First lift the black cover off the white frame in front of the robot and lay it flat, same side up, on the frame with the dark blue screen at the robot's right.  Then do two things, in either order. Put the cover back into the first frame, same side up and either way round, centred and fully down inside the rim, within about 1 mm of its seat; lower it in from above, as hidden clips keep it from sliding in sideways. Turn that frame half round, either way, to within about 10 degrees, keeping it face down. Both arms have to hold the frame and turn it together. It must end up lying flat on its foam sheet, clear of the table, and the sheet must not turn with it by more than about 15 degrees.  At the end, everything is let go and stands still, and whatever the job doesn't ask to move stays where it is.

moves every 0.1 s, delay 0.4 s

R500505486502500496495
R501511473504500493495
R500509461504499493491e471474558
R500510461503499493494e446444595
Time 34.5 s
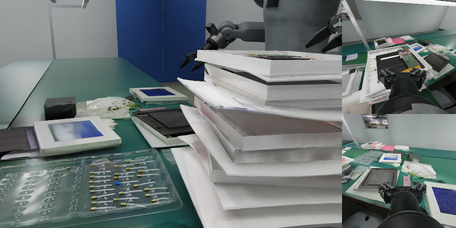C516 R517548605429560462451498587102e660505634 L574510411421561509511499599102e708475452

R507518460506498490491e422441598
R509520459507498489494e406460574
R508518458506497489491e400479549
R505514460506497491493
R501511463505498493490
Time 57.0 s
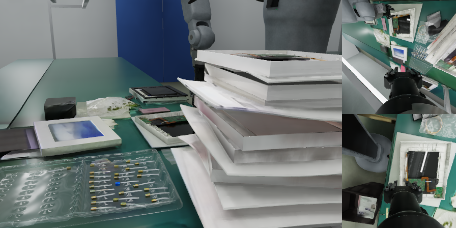C516 R532585560497600499412497453033e518427594 L509482469429567520528554420030e632453401

L446568544489518504500e432495524
L457575548487521505500e434497530
L471581549485524504500e437499535
L485584548483527503500e442500540
L497584545482529502500e446501543
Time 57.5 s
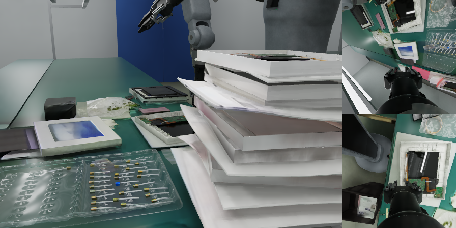C516 R532585560497600499412497453033e518427594 L475503489428562532501547412030e600449407

L508583538481530501500e452502545
L515578529481530500500e459503545
L519571520482528499500e465503544
L521562511484526499500e472503541
L520551504485523499500e478503535
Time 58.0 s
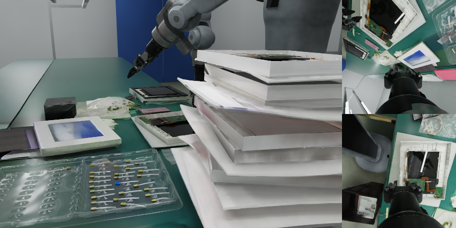C516 R532585560497600499412497453033e518427594 L467543516444568547452519414030e570449426

L516540498487518498500e484503529
L511527498491513498500e488502522
L505516496494508499500e493502513
L500507497498503500500e498501505
L499502499
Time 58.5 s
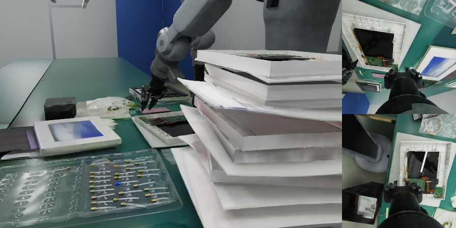C516 R532585560497600499412497453033e518427594 L479575526469583547417500445030e554450446

hold
hold
hold
R501505500 L499506500
R502509500 L498511500
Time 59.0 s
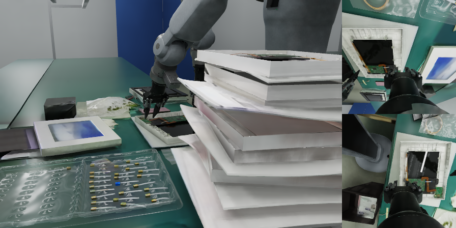C516 R532585560497600499412497453033e518427594 L481581525474586544412497453030e551451451

R502511500 L499514500
R501512499 L497514499
R501513499 L498514499
R501513500e495516503 L499514499
R500513500e496516505 L499512500
R500509500 L499509500
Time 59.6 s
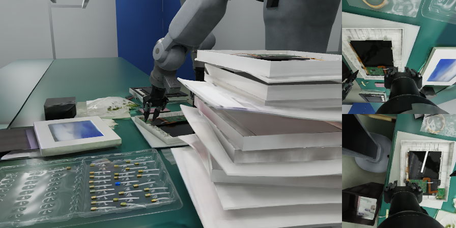C516 R533588560497600499412497453033e517430594 L481585525474586544412498453030e551454453

R499506499500500500486 L498506499499500501494e501508498
R499506499500500500486 L498506499499500501494e501508498
R499504500500500500471 L499503500500500500488
R500501500500500500478 L498500499500500500488
R500500500500500500489 L498499499500500500488
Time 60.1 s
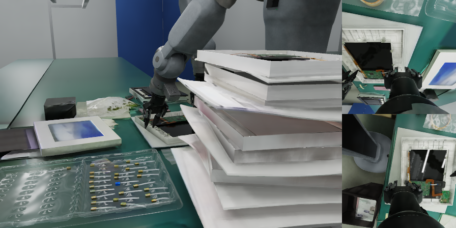C516 R533594560497600499412497453031e515436594 L481591525474586544412498453029e550458454

L499500500500500500491
L499500500500500500492
L499500500500500500494
L500499501500500500495
hold
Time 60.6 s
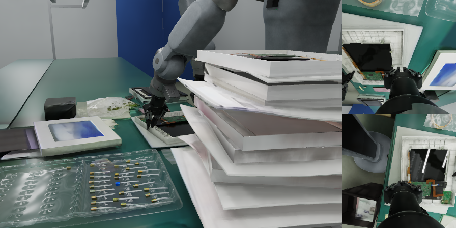C516 R533595560498600499412498453002e515437593 L481592525475586544411497454014e550460454

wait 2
R499494500 L500494501500500500504
R499488500 L500488501
R499485499 L499484501
R499484499 L500484501
R500484499 L500484501
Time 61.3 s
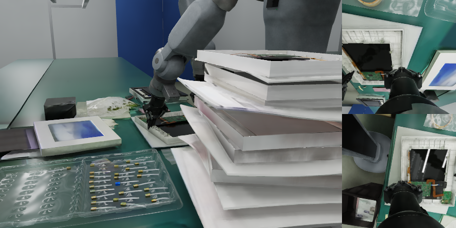C516 R533594560498600499412498453002e515437594 L480592525475586543412497453002e550460453

R499484499 L500484502
R499491499 L500490501
R500496499 L500496501
L500499501
hold
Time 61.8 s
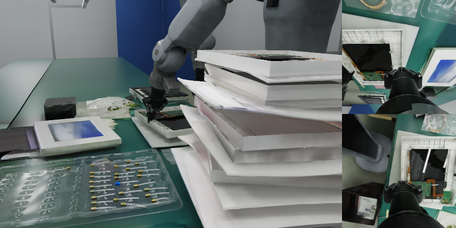C516 R533588561498600499412498453002e516431595 L480585525474587543412497453002e551455452

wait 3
R495500503500494500499 L503499496499494499500
R491500507500489500499 L506499490497489498500
R491500509500489501499 L508499491496489498500
R490500510501489501499 L508499492496489497500
R489500510501488500499e501498507 L510500491496488497500
R488499508501488500499e500500512 L508499491496489497500
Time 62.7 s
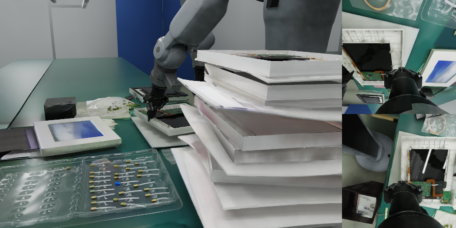C516 R532586561498600499413498450002e517428595 L481584524474587542413498450003e551453451

R488500507500489500499 L509499492497489497500
R487500506500488500499 L509499491497488497500
R487500506500489500499 L510499492497489496500
R487500506501489501499e500501510 L510499493497490496500
R485499506501488501499e500502514 L510499493497489496500
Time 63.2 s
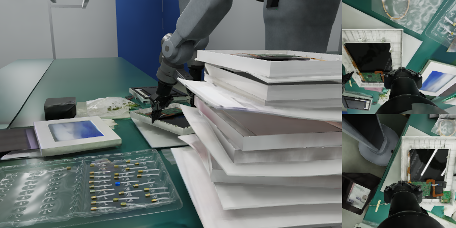C516 R527586566497600500428498431002e518426597 L485584518470591528428497431003e553451448

R488500504500489500499 L511500493497489496500
R487500503500489500499 L511500494498489496500
R485500504501488501499 L512500494498488496500
R485500503501488501499e500502508 L512500495498489496500e498495505
R486500503501488500499e499503512 L513500496498489495500e497494506
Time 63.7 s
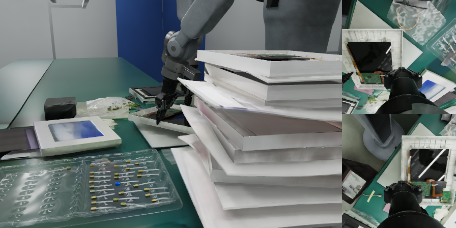C516 R520586569497600500444498417002e518425599 L490583513472595516444498417003e553451447

R486500500499489500499 L512499495498489495500
R486500500500489500499 L511499495498490496500
R486500500500489501499 L511500497499489496500
R485500500501488501499e499502505 L512500498499488495500
R486500501501488500499e499504509 L512500498499489495500
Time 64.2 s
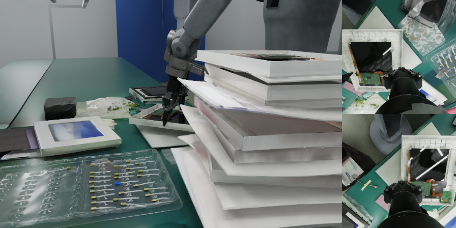C516 R513586571497600500464499407002e518425600 L496584509478597507463498407003e553450448

R486500498500489500499 L512500498499489496500
R486500497500488500499 L512500498500488495500
R487500497500489500499 L513501499500489495500
R486500497500489501499e499504504 L511500500500489495500
R486501496500488501499e498506507 L513500500500488495500
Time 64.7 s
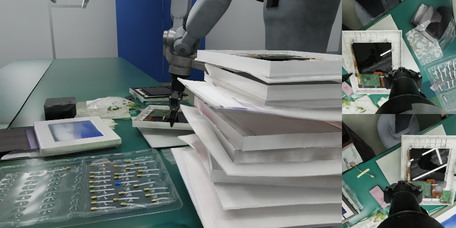C516 R506585571496600500484499401002e518426601 L503584507486599501484499401002e553451448

R488501495500489500499 L512501500500489496500
R488500494500489500499 L512501501501489495500
R487500493500488500499 L514500501501488494500
R487501494500489500499e498506503 L512500501501489495500
R487501493500488501499e498508506 L512501502502489496500
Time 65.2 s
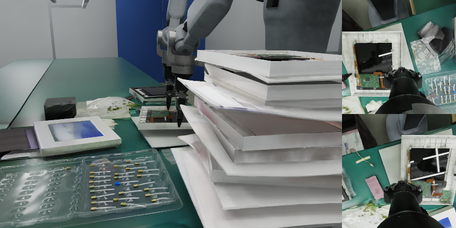C516 R499585569495600499506499400002e518427601 L510584507495600499505499400002e553452448

R488501492500488501499 L513501503502488495500e500499500
R490500492500489500499 L512500503501489495500e499497501
R489500491500489500499 L511500503501489496500
R488500490500488500499e498508502 L511500504502488495500
R490501491500489500499e497509505 L512501504503489495500
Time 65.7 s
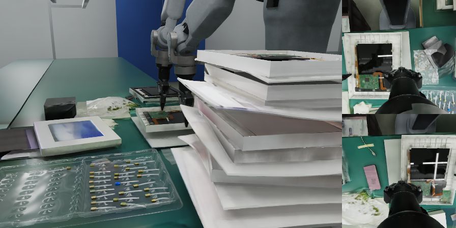C516 R493585567495600499525500403002e517428600 L516584508503600501524500403002e553454447

R491501490500489500499 L511501505503489496500
R490500488500488500499 L512501506503488495500e501498498
R491501489500489500499 L512501505503489495500e500496499
R491501488500489500499e498508500 L510501505502489496500
R491500487500488500499e498509501 L511501506503488496500
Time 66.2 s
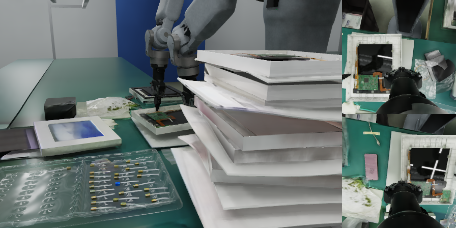C516 R487585563495600498547500412002e517431600 L523584510512599507546501411002e554455445

R493501488500489500499 L511501507504489496500
R494501488500489500499 L511501508504489496500e503498495
R494500487500488500499 L511501509504488496500e502496497
R494500487500489500499 L510501507503490497500
R495501486500489500499 L509501508504489497500
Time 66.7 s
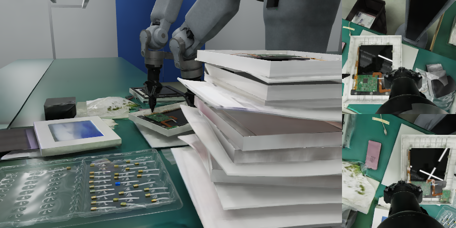C516 R482585557496600497565501424002e516433597 L529584514517597516564501423002e555455443

R495501486501488500499 L510501510505488497500
R496501486501488500499e499506494 L510501510505489497500e503497496
R497501486500488500499e499507496 L509500510505489497500e501494498
R497501485499488500499 L508500509504489497500
R497501487500489500499 L508501510504489497500
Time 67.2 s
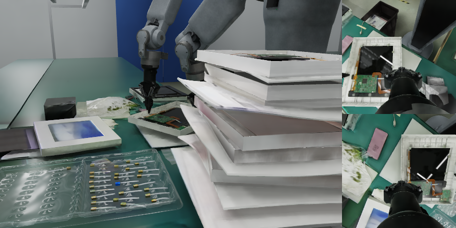C516 R479584552496600497578501437002e515434593 L533584518518595526578502437002e557456440

R498501486501489500499 L508501511505489498500
R499501486501488500499 L508501512506489498500e503498496
R499501486500489500499e499505494 L507500512505489498500e501495499
R500501487500489500499e499506496 L506501511503490499500
R501501486500488500499 L507501512503489499500
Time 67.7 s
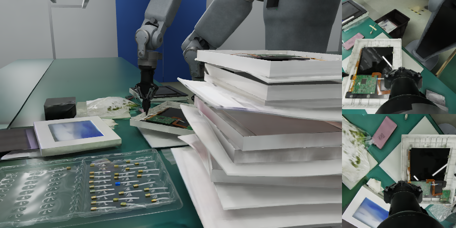C516 R477584545496600496590502456002e515436589 L536584524516591537590502456003e560457437

R502501486500488500499 L507501512502489499500e500498500
R502501486501489499499 L505500513501489499500e497495504
R502501487501488499499e499507496 L505500513501489500500
R502501486500488500499e498508500 L504501512501489500500
R505502486500489500499 L505501512501489499500e497500504
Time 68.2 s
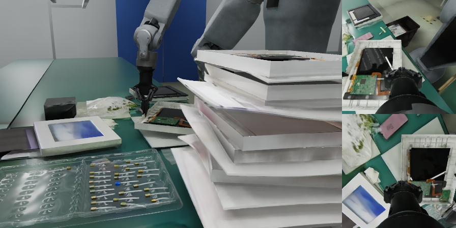C516 R476584538496600496597503476002e515438584 L539584530509588547597503476002e562458434

R505501486500489500499 L504500514501489500500e494497508
R504501487500489500499 L503501512500490500500
R505503489501489500499e498509500 L503502513501490500500
R505505488501488500499e497512503 L501504514502489500500e493503509
R507506487500489499499 L503505513501489499500e490499514
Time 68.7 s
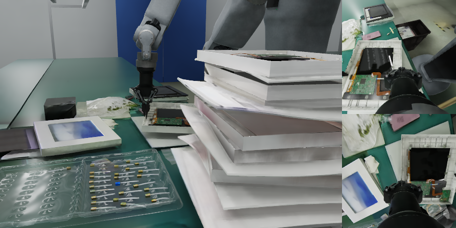C516 R478584530497600497600503500002e515440580 L540584538497587550600503500003e561458435

R507505488500489500499 L501505512500489500500
R507505487500488500499 L499505513501489500500
R508506490501488500499e498513502 L501504514502489500500e491505514
R507506490501489500499e497515507 L499504514501489500500e488500518
R509506488499489499499 L499505511500490500500
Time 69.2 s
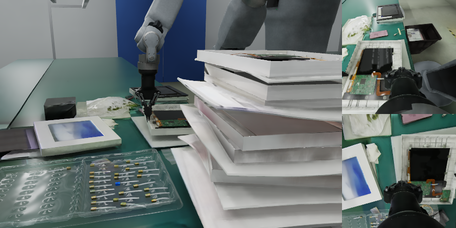C516 R480585524498600497598502519002e515443578 L539585544488586550598503519002e558459439

R508505489500489500499 L498505512501489500500
R504509495501494500499 L500508509501494500500e492503515
R501513500e496521510 L502512505e490496517
R498512500e495524516 L501511500
R499509498 L502510499
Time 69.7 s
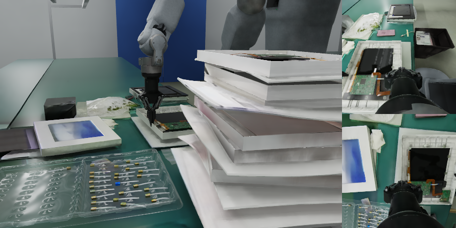C516 R484588517499600496591503541002e515448577 L537587550476585546591504541002e555464445

R499506499 L502507501
R498504500 L501504501e495494510
R498502500499500501527e499508507 L501502501501500500527e495493509
R498501500500500501527e499507508 L502501501500501500527
R501502500500500500522 L503502499500501499521
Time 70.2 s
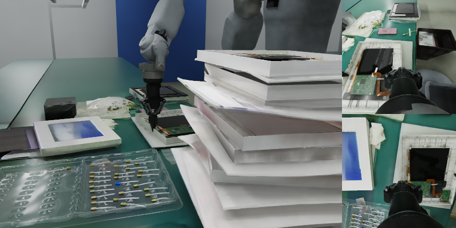C516 R485592517499600497590502544002e514454579 L537592551474585546590504544003e553465449

R503503500500500499506 L502501499500500499506
R502502501 L500501499
R500502502 L500501499
R500501502
hold
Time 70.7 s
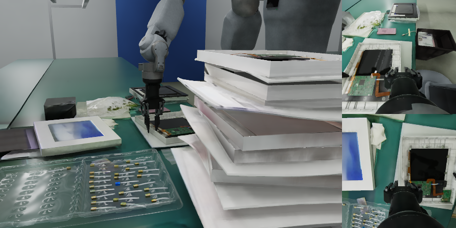C516 R484592516499600497590503544028e514456580 L537592552475585547590503544028e551464452

R500496501 L500495498
R500491500 L500489497
R500488499 L501485496
R499487498 L502484498
R500488499e499498510 L502485497
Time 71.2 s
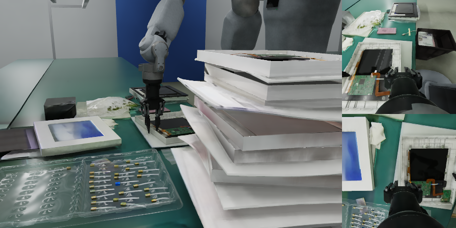C516 R485593517499600497590502544028e514456581 L537592552474585546590503544028e551463451

R500488499e499499512 L502485498
R502489498 L502485497e501485498
R502492499 L502487496e501485497
R500493499 L503491494
R500494499 L504494493
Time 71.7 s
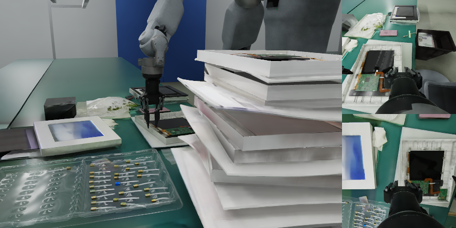C516 R484587517499600498590502544028e513454583 L537586549474585546590503544028e553458448

R500495499 L503494494
R500495499e499502506 L502494494
R500495499e499503507 L502494495
R501497498 L502495495
R501498499 L502495496
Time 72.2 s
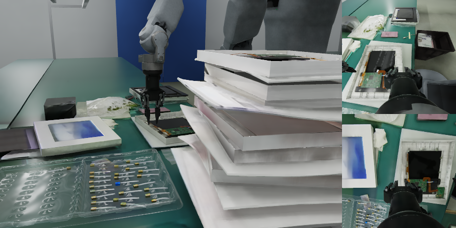C516 R485584517499600497590502544028e513453585 L537581546474585546590503544028e554453446

R501497500 L502496496
R501497500 L502496497
R500496499 L502497497
R500497499 L502497497
R499497499 L502497496
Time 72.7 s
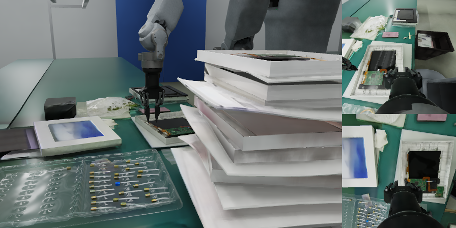C516 R484583517499600497590502544028e513453586 L537578544474585546590503544028e555450443

R500497500 L502497496
R500496499 L502497497
R500496499 L502496497
R500496499 L502496497
R500497499 L502497496
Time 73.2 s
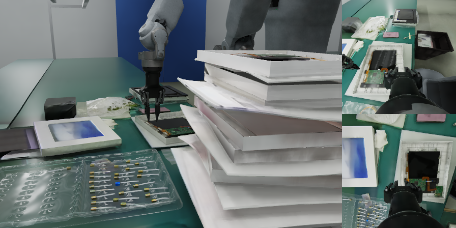C516 R485582517499600497590502544028e513452586 L538576542474585546590503544028e556448442

R500497499 L502498497
R500498499e500503504 L501498498
Re500503504 L501499500
hold
hold
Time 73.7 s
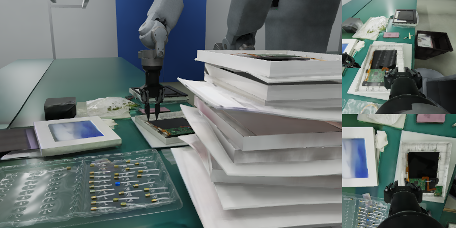C516 R484581517499600497590502544028e513452587 L538575541474585546590503544028e558446440

hold
hold
R497498514
R495496528
R492496537
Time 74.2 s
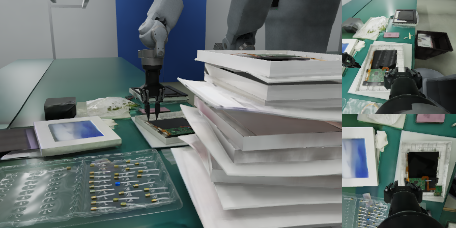C516 R484581516499600497590502544028e513452587 L538574540474585546590503544028e558446440

R494496537
R494496536
R494496536501501500500
R494496536
R494496536
R494497537
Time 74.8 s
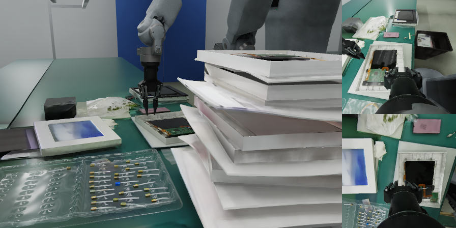C516 R482579531499600497590502544028e513449599 L538574540474585546590503544028e558446440

R494497536500501500500
R495497536
R494496536e507490521
R494497537501501500500e507490520
R493497537
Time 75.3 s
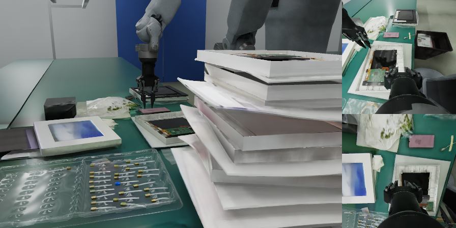C516 R479577548499600497590502543028e515444611 L538574540474585546590503544028e558446440

R494498536
R494497536
R494498536501502500500
R494498537
R494499537
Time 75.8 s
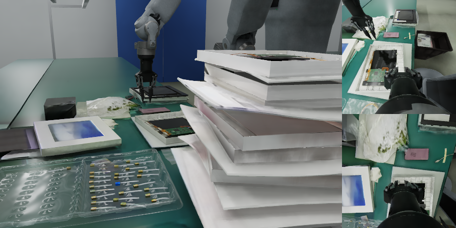C516 R475576566499600498590502543028e519441622 L538574540474585546590503544028e558446440

R493498537
R493499537500501500505
R492499537500501500505
R492499538
R492499537
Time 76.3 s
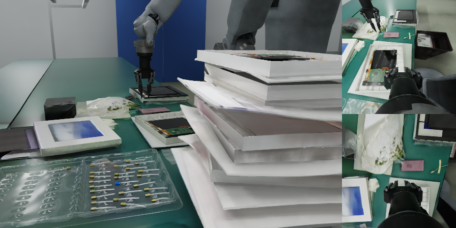C516 R473575582499600499591502542028e523439631 L538574540474585546590503544028e558446440

R493500537501502501500
R493500538e506495507
R493500537e504495505
R491500538
R492501538
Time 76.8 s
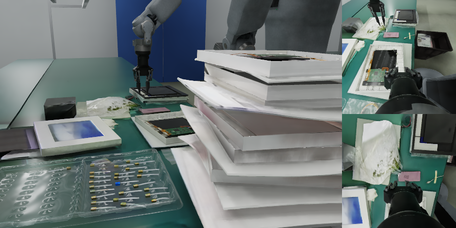C516 R469575602499600499591502541033e528439640 L538574540474585546590503544028e558446440

R493501538501502500500
R493501538
R493502538e501500501
R494503539e500500499
R493502540
